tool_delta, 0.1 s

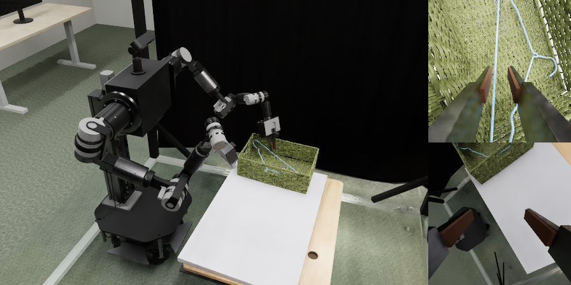R 62 1002 1323, 24 89 39, 58 19 -79, 73. L 324 1208 1711, 18 91 -37, -70 -15 -70, 22. Base. Camera 1326, 0 56 83, 100 0 0

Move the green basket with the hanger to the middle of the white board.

R500500500500500500501 L500500500500500500503 B500500500
